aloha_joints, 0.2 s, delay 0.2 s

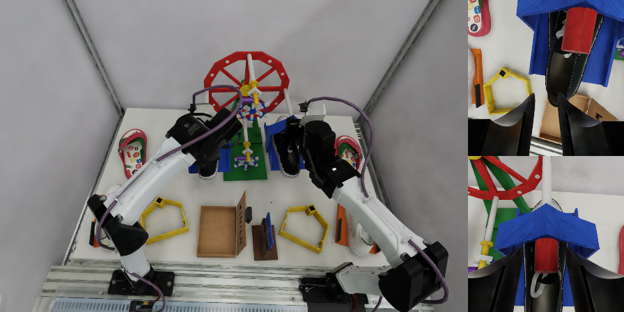R joints 27 77 71 -10 22 6, 406 -159 307, 96 9 -27, 10 -100 1, 51. L joints -44 102 119 -87 -38 -47, 309 132 292, 62 24 -74, 23 -96 -12, 24. Camera -127 33 931, 57 0 -82, 3 -100 3
[-0.771, 1.773, 2.072, -1.520, -0.664, -0.825, 0.27, 0.473, 1.350, 1.232, -0.176, 0.378, 0.107, 0.59]

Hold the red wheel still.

[-0.771, 1.773, 2.072, -1.520, -0.664, -0.825, 0.27, 0.473, 1.351, 1.233, -0.177, 0.381, 0.106, 0.10]
